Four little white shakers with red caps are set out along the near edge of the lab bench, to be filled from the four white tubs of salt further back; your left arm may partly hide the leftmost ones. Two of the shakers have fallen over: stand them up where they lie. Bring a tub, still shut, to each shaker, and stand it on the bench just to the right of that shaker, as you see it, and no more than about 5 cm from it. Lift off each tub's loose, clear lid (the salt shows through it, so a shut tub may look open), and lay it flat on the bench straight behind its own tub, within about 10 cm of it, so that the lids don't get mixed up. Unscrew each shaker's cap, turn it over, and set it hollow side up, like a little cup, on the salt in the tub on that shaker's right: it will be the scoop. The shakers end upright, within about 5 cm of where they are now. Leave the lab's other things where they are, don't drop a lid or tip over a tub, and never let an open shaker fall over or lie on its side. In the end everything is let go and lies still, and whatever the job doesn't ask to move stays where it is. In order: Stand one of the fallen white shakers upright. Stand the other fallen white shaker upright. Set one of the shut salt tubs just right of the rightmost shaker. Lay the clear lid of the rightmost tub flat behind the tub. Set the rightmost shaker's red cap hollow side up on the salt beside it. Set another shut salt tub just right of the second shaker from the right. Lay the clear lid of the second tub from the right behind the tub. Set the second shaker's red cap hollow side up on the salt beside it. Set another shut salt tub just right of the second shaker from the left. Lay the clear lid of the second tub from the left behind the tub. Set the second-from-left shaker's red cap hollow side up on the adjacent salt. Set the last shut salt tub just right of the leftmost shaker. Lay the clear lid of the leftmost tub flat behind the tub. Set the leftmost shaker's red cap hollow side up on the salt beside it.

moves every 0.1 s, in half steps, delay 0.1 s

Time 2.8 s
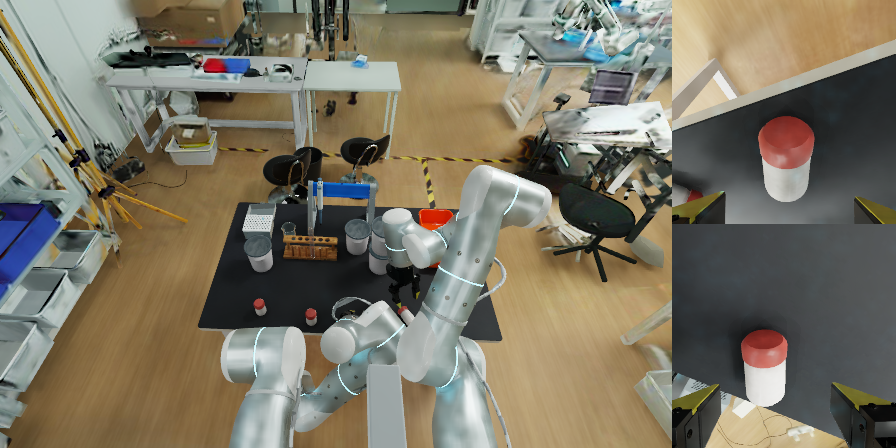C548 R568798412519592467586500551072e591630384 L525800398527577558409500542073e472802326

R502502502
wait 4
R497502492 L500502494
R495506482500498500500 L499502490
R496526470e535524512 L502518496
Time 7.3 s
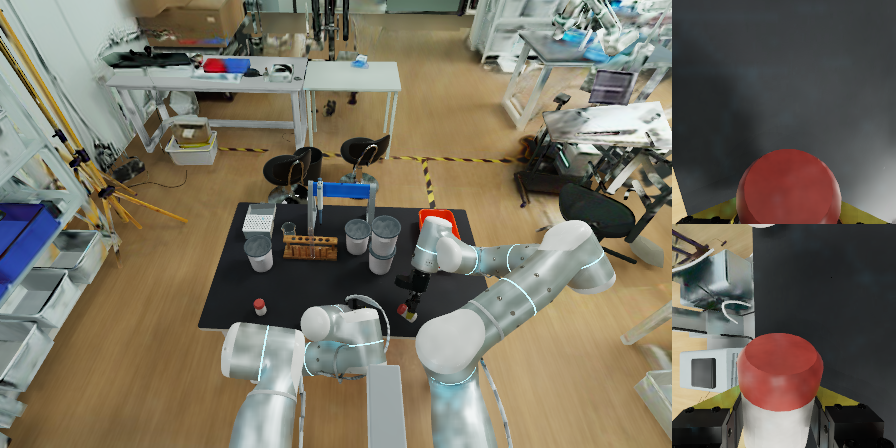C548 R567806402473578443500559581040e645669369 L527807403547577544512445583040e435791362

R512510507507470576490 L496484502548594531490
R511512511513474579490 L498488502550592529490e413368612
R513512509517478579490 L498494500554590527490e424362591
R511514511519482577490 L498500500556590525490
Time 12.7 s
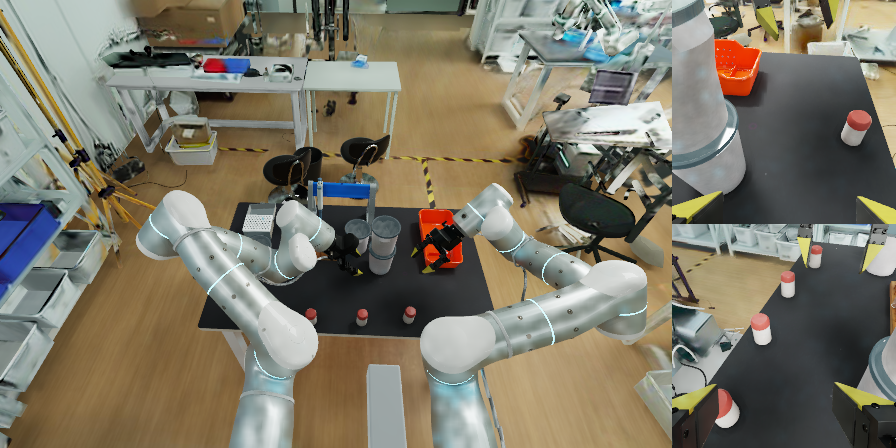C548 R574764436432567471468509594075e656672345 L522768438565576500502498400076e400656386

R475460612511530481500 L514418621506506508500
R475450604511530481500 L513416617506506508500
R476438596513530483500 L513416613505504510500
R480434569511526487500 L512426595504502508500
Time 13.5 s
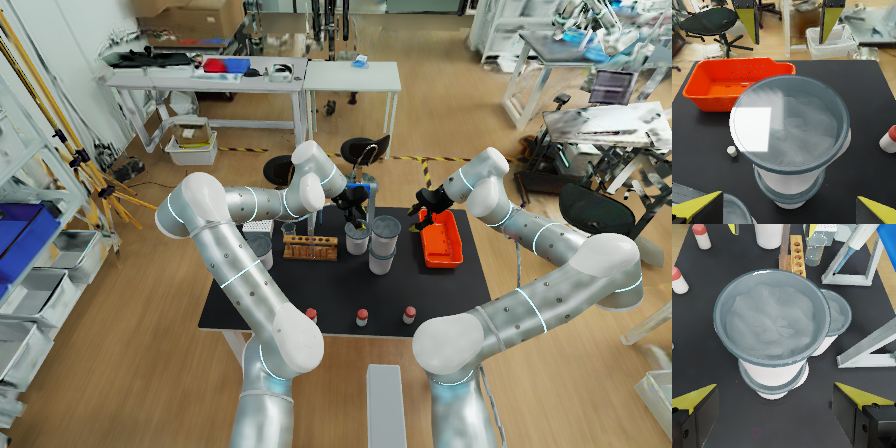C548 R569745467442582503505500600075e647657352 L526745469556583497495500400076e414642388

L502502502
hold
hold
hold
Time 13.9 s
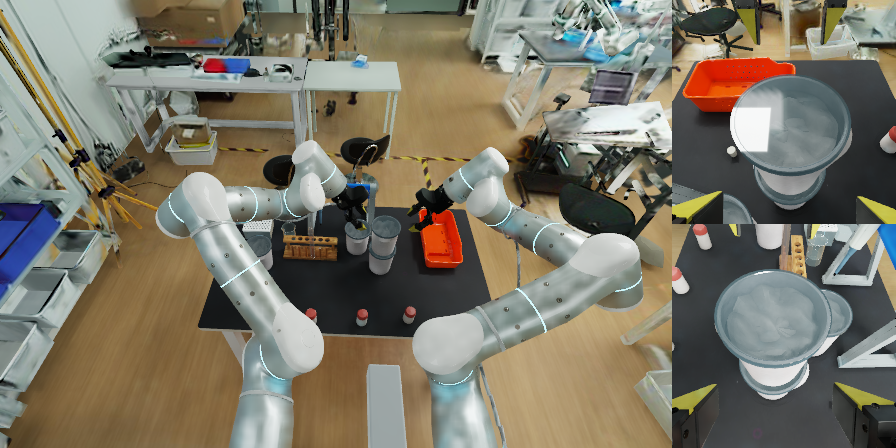C548 R568745467442582503505500600075e647657352 L526745469556582497495500400076e415643388

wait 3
R496512500 L502510500
R494524500 L506522500
R486548499 L514548497
R480568499 L520568495
R472576496 L525576490
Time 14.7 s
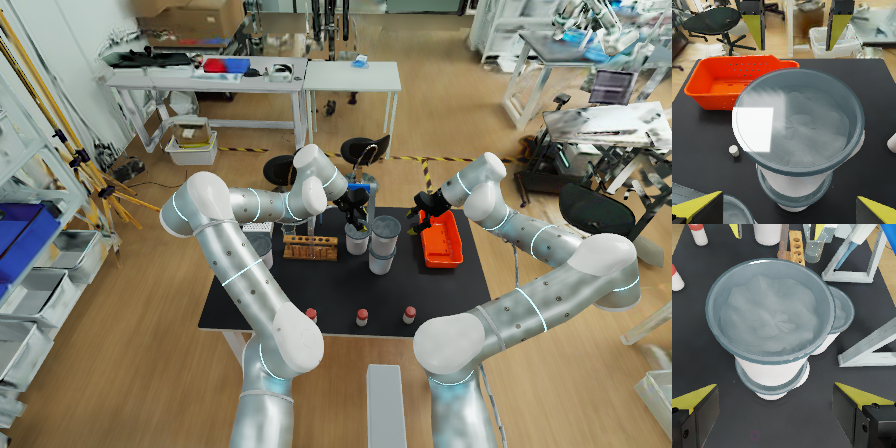C548 R567751468442581504505499600075e648659354 L528750470557582498496500400076e416645391

R468574494 L527574490
R466560496 L530560492
R464548496 L532550492
R470532498 L528532494
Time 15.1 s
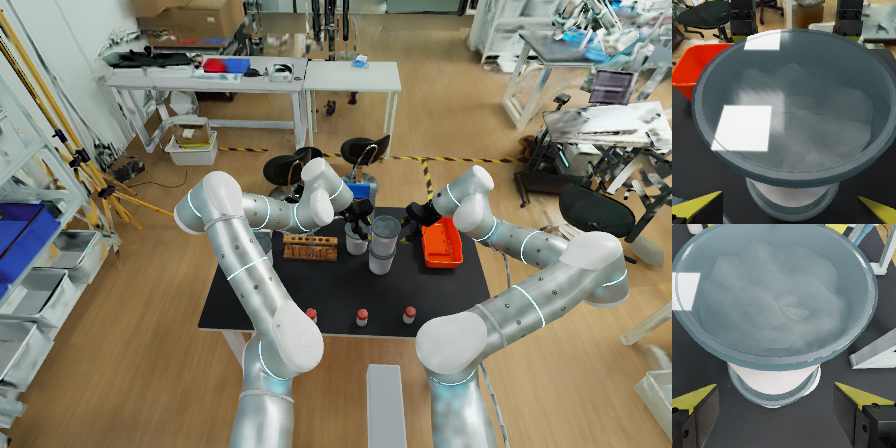C548 R562763468442581503505500600075e648665359 L533763469557582497496500400076e420651399

R474522498 L524522494
R482510501 L516510499
R486504501 L510504499
R490502501 L508500501
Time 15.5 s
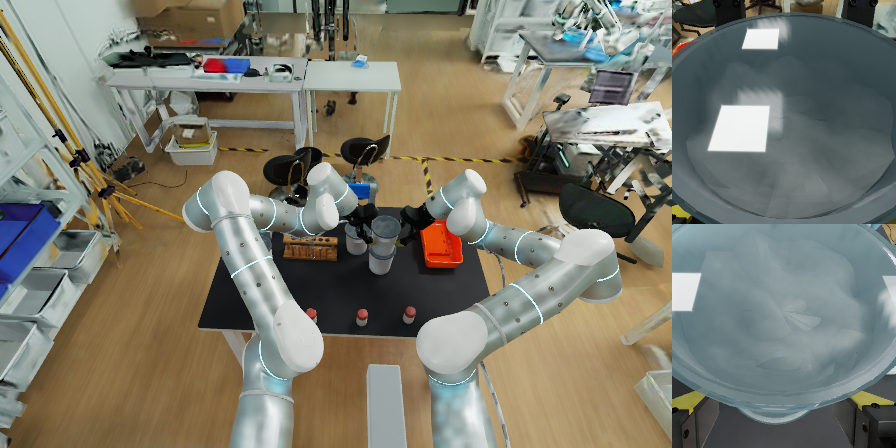C548 R558767467442581503505500600075e647666363 L537767468557582497495499400076e423653402

R488502499 L510498501
R488492499 L510488499
R488482499 L510478499
R488466499 L508462499
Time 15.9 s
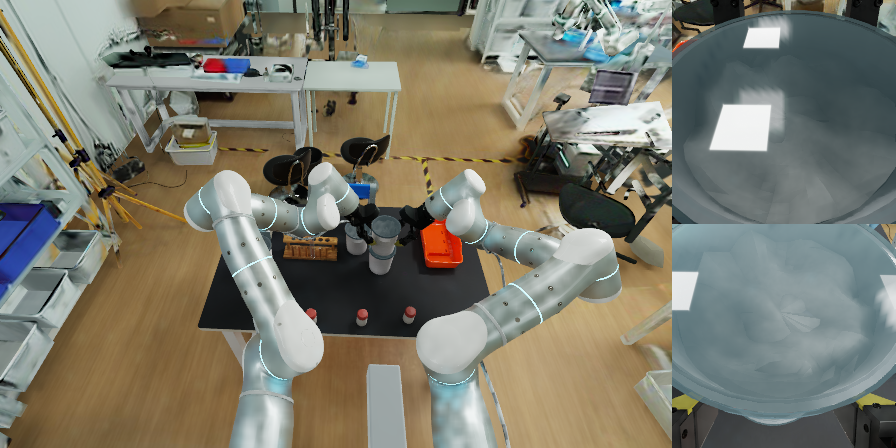C548 R558767468443582503506500600076e647666363 L538767468556583497496499400077e424653402

R488454499 L508450499
R488460501 L508456501
R490472501 L510466501
R490484499 L510480499
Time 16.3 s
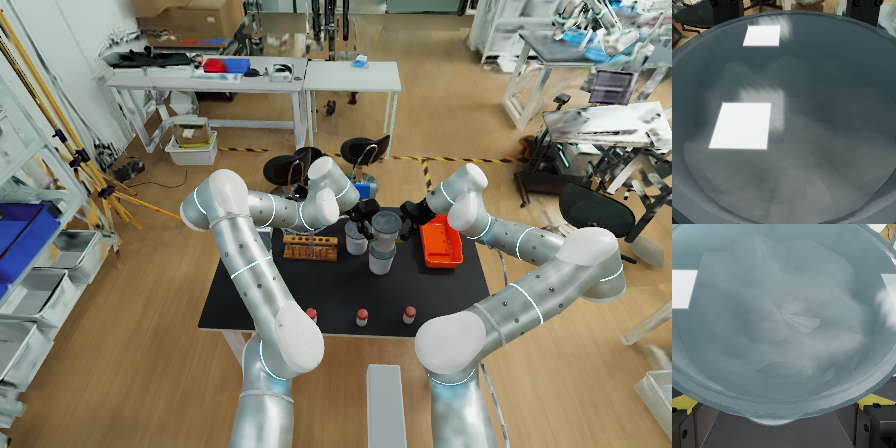C548 R558761468443582503505500600076e646663361 L538761468556583497496499400077e423650400

R488490497 L508486497
R488494497 L508490497
R488496497 L508492497
R488496497 L508492497
R488496497 L508492497
R488496497 L508492497
R488496497 L508492497
R488496497 L508492497
R488496497 L508492497
R488496497 L508492497
R488496497 L508492497
R488496497 L508492497
R501498488 L521494489
R513498481 L535496482
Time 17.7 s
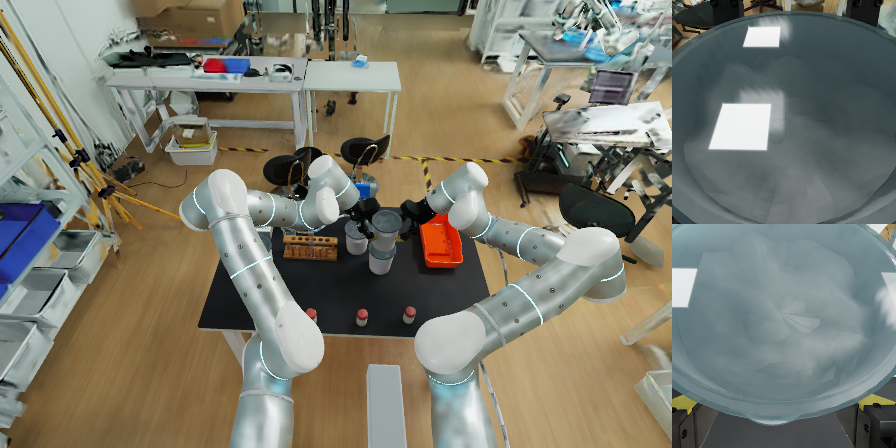C548 R558760468443582503505500600077e647663360 L538760468556583497496499400077e423649400

R542504461500502502500 L564498462
R563508446 L585502447502504500500
R580512431 L602504433502508498500
R586512428498502502500 L606504431502508496500
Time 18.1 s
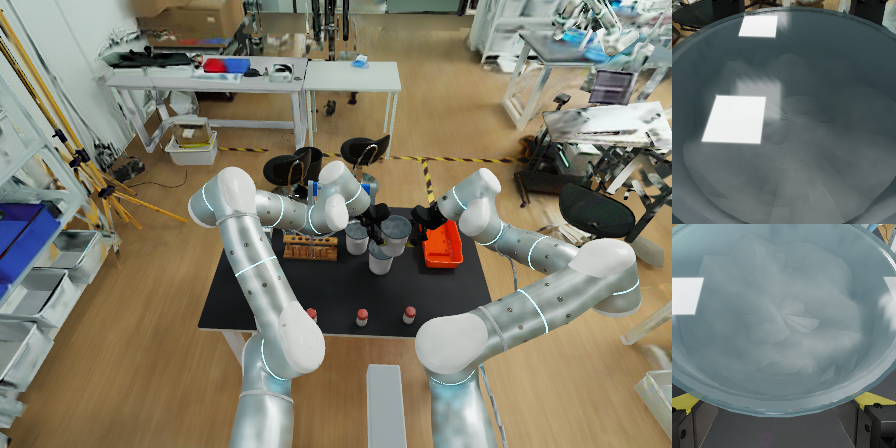C548 R568761460442582504506499600077e650663350 L548761461555583497496499400078e429649402

R583512425498504502500 L605504425500506498500
R581514421 L603504421500506498500
R577514415498504500500 L599504420502508496500e544526529
R573516413498506500500 L595506416502508496500e542532531
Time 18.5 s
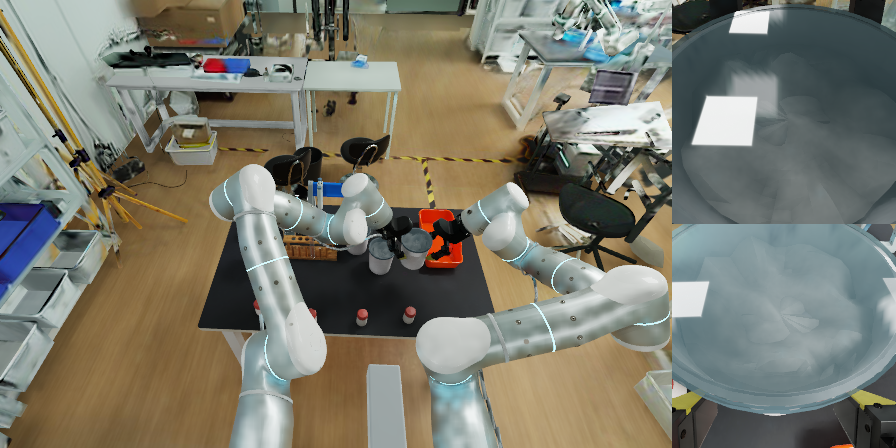C548 R586764446442582505507499600077e654662332 L566764447554584496494499400078e440651407

R564516408 L587508412502508496500
R558518404500504502500 L582506407502506496500
R544520397500504502500 L566508398500506496500
R531522390498506502500e477486397 L555508394500508496500e529526518
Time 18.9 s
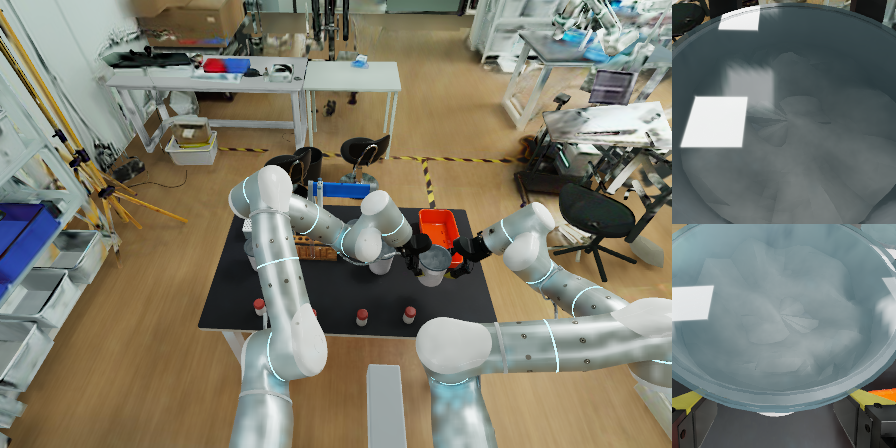C548 R600767429443582507510499599077e654662312 L581769430555584495491500400078e450655412

R511524391498506502500e472486406 L535512394500508496500e515530517
R499528396498506502500 L524516400502510496500
R489542421 L511530423500506498500
R484552443 L508540443500506498500e517538521
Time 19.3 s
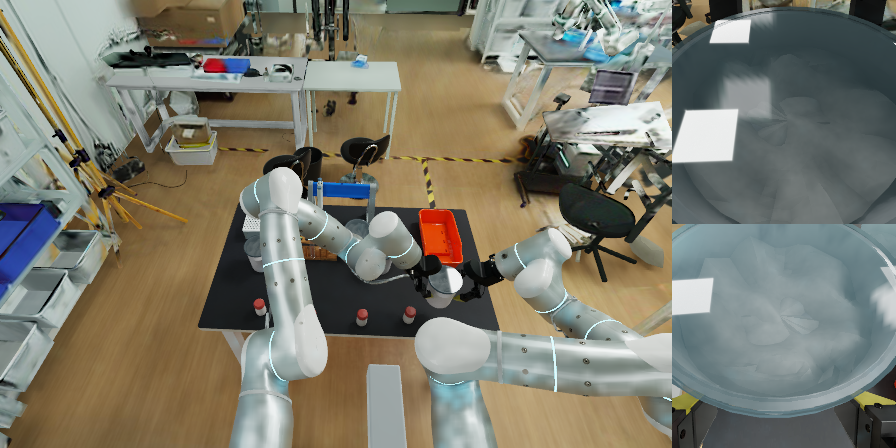C548 R605773409444582509513499599078e650661295 L585774412554584493488500401078e456659415

R484562471 L508554471e512558527
R487570489 L509564491
R486572497 L510570495
R486572497 L510568497
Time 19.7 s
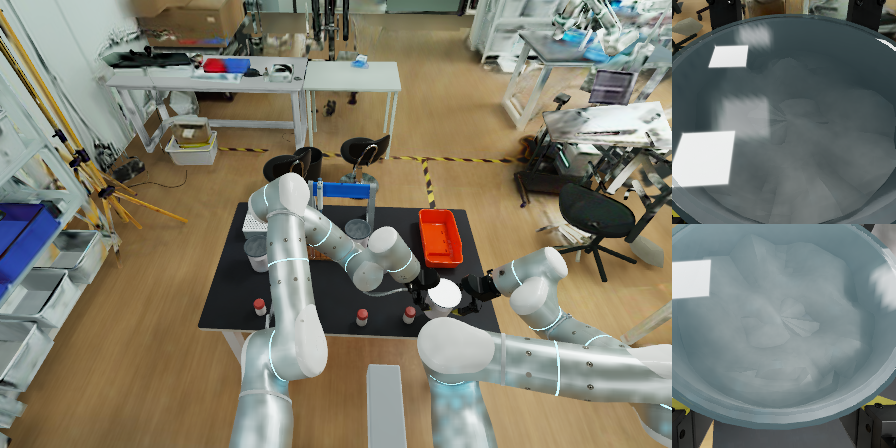C548 R605786404444582509514499599078e652667293 L585786407554584492486500401078e459667419

R486560499 L510554497e507562520
R486548499 L510544497e497558516
R490532501 L510528501
R488522499 L508518497
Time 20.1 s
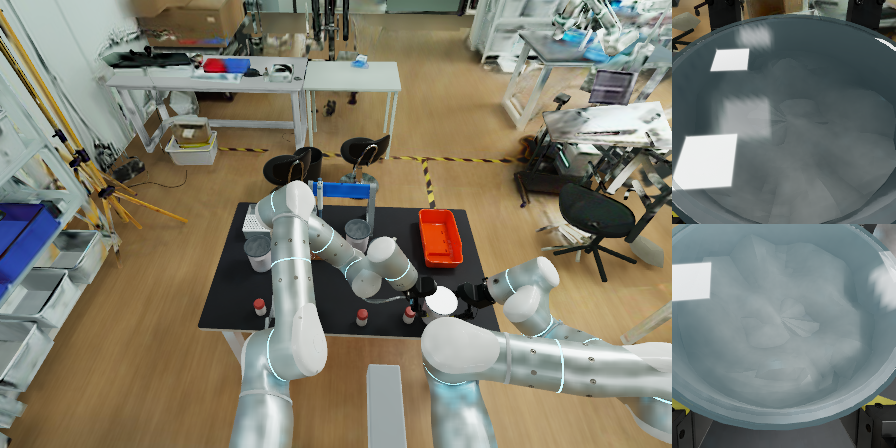C548 R604797404443582509515499599078e656675297 L585798407554584492486500401079e461677422

R492514499 L506506500
R496510500 L504500502e484520505
R504506500 L498496502e476518504
R510504499 L490500505
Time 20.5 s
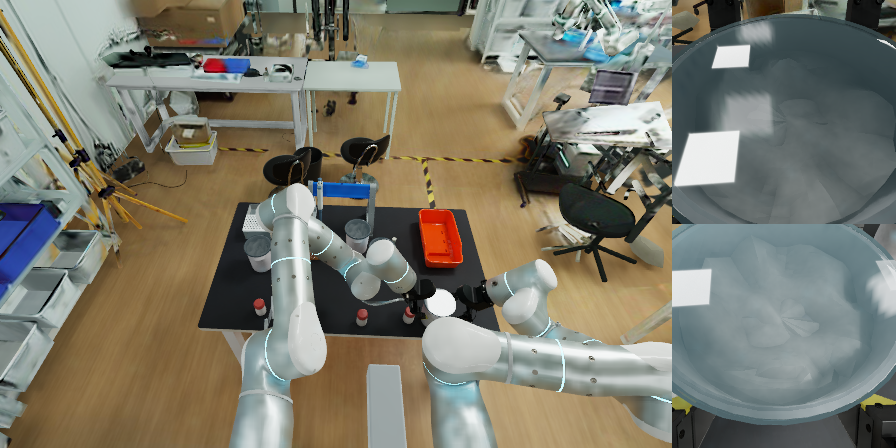C548 R604800404443582508514500599078e657677298 L585800406555583492486500401079e461680423

R512502497 L484502503
R516500499 L486500503
R514500501 L490498501
R512500501 L494498498
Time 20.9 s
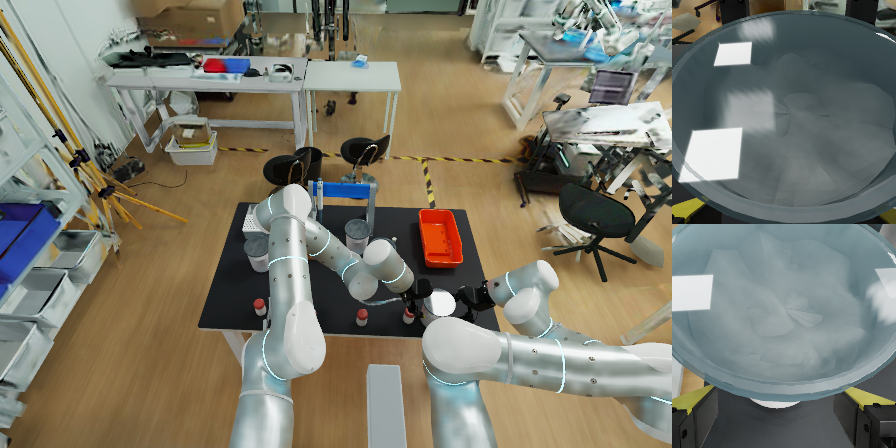C548 R605801403442581508513500599076e657677297 L583800407555583492486500401077e459681423

R508500501 L498496498
R506500502e498490506 L498496498
R506500504e498490506
hold
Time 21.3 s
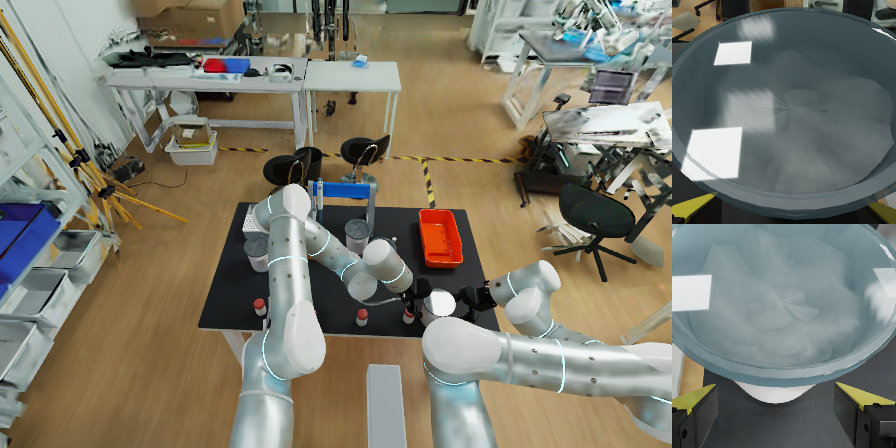C548 R607800403442581508514500599076e657676297 L582800407555583492486500401077e458681423

hold
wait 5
R508494499500502496500 L492494501500500502500
R514488497499502492500 L486490503500500506500
R518476497497500486500 L476476506503500510500
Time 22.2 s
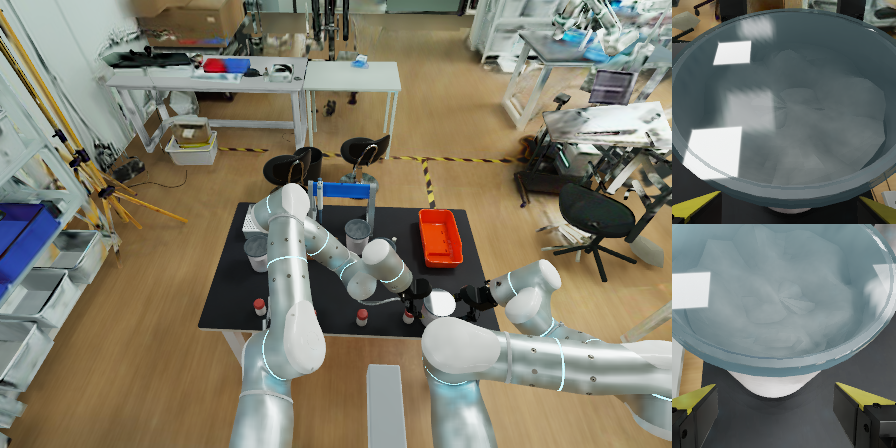C548 R608800404444582508514500599076e656674298 L581800407554584492486500401077e457679422

R522464497497500484500 L472460506503500512500
R516452501499498486483 L482444507503500510483
R504446500499498492483 L492436506502498506483e453468485
R492452501500498498491 L506444504502500500491e463484490
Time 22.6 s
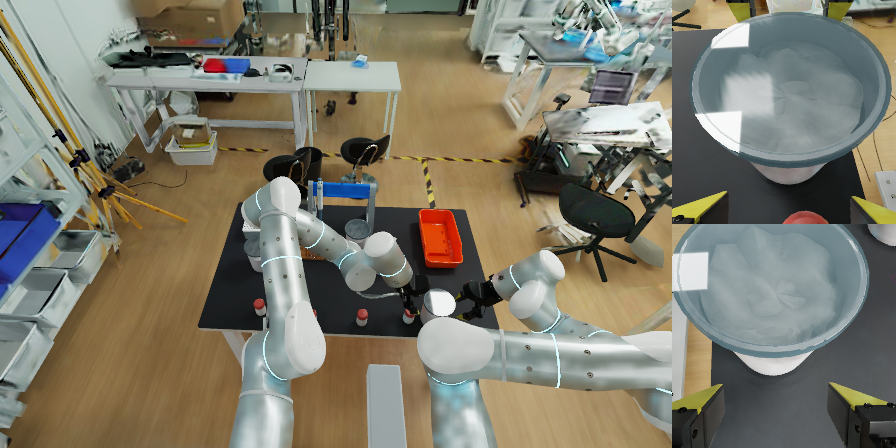C548 R612793403452588507515500599064e653665298 L576793407547588493486499401066e452672420

R486460503 L514456503
R482478501 L512482497
R480490501 L518488497
R480496501 L516496497
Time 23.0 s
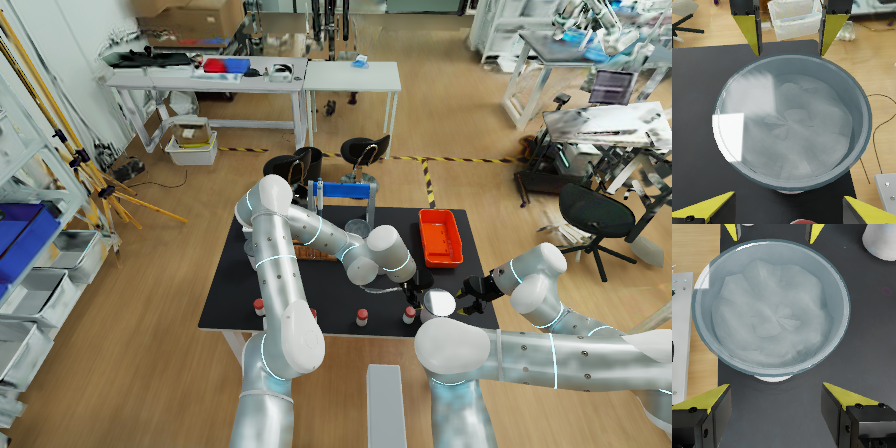C548 R611787403453588507514500599060e650660297 L578786407547588493486500401061e448670419

R482498501 L514500499
R484498501 L512502499
R486498501 L512502501
R490494501 L510498499
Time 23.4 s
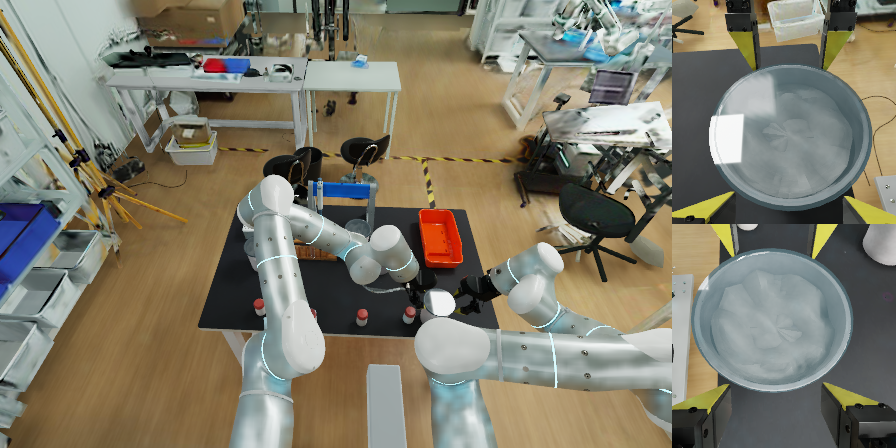C548 R609787404453588507515500599060e650660297 L580785407547588493486500401061e449670419

R488490501 L508490497
R488476501 L508478497
R488466499 L506466498
R490468501 L508464497
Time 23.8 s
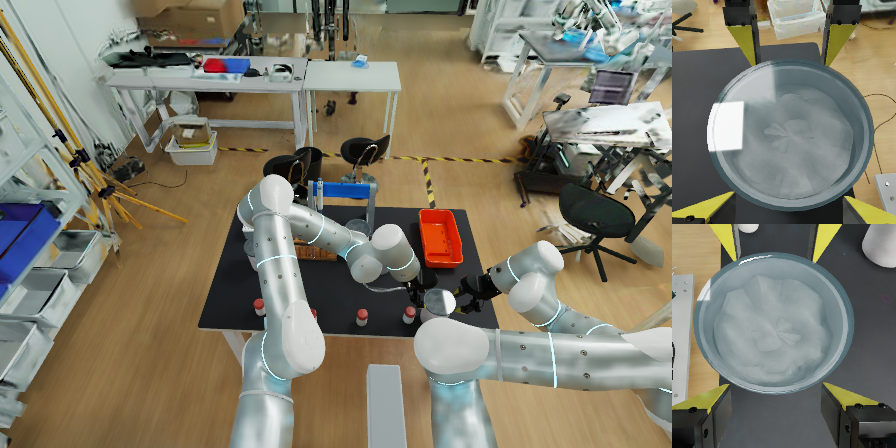C548 R608784404453588506514501599060e649658297 L580784407546588493486500401061e449670419

R490474501 L508468497
R490486499 L508482496
R490494499 L508488496
R488498499 L506494496
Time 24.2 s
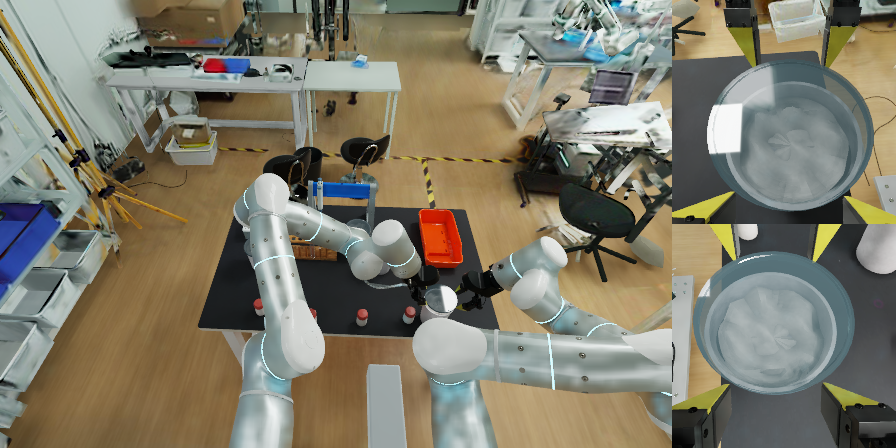C548 R609780404453588507515500599060e647656295 L580780408547588493486500401061e447668418

R488498499 L506494496
R488498499 L506496496
R488498499 L506496496
R490498499 L506496496
R490498499 L506496496
R490498499 L506496496
R490498499 L506496496
R490498499 L506496496
R490498499 L506496496
R490498499 L506496496
R489498517500496500500 L507496512500496500500
R490498535500492500500 L508494526500494500500
R493498573500486502500 L508494560500488498500
R494498601500482502500 L509494584500482498500
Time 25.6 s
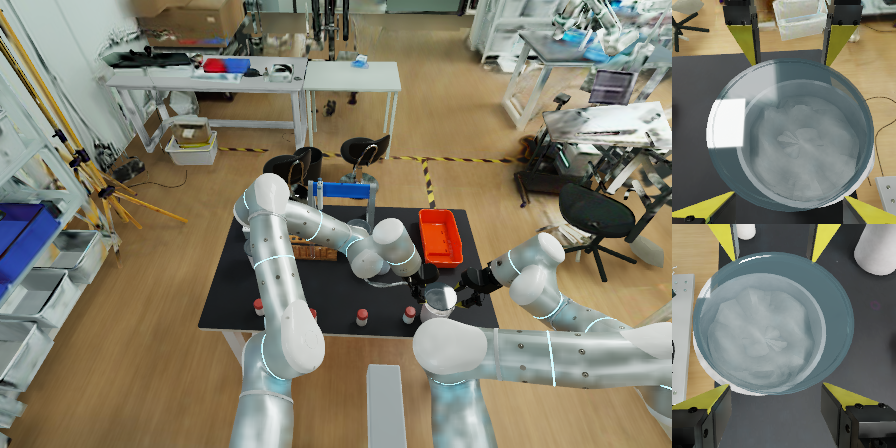C548 R609780408453588505512500599060e649657301 L580780411546589495489500401061e447668418

R494500623502478500500 L510498602502480498500
R494504629502476500500 L511500606502478498500
R493526613500478500500 L510524592502478498500
R492546597500480500500 L509546578500480498500
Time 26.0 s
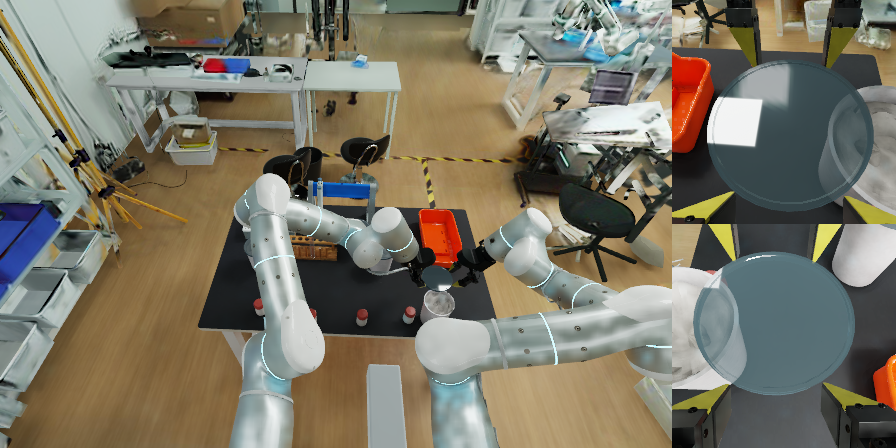C548 R610781430453588500498500600060e654662322 L581780429547588501503500400061e448669418

R490580561498484500500 L507580548500488500500
R490602535498490500500e511560581 L506602528500492500500
R491614509 L502618504
R500614500 L496624496
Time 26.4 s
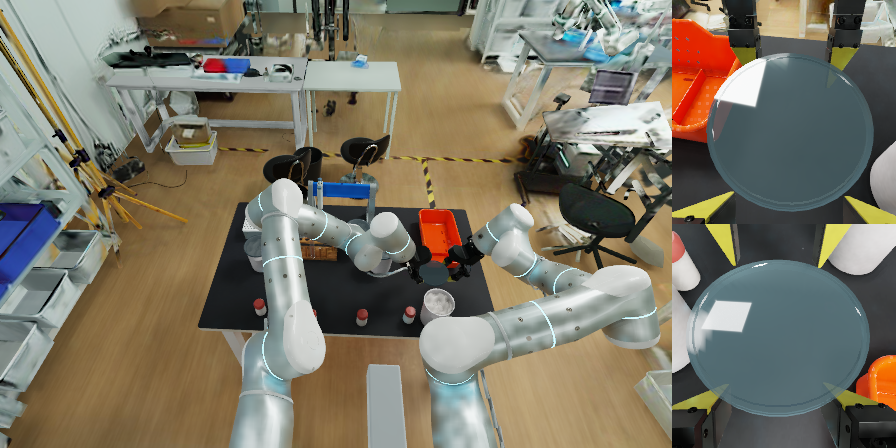C548 R608796442453588495489499599060e657672340 L583794439549587506512501401061e455676421

R502594496 L496604494
R502576496 L496586494
R504548500 L498556498
R502528500 L496536498
